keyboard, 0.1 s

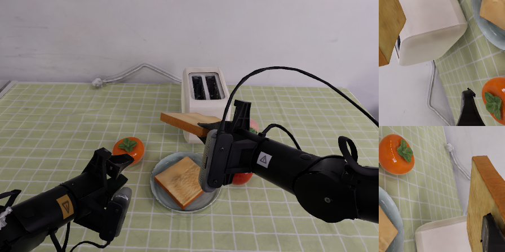R 34 303 319, -61 29 73, 16 -86 48, 15. L -124 385 286, 44 42 79, -32 90 -29, 44. Camera 532, 1 68 74, 100 -2 0

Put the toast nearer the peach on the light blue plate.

R> a1 f19 s2 i2 q4 l6 x3
